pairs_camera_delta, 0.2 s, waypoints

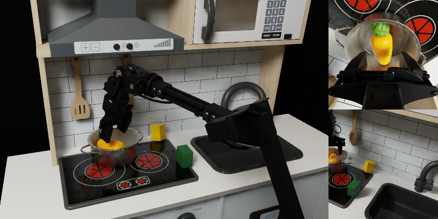R -117 51 704, -25 78 58, -57 37 -74, 52. Camera 467, 3 -92 -39

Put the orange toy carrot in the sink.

position x=+0 y=-2 z=-2 rotation rx=+0.1 ry=-0.4 rz=+0.1 grip=+1
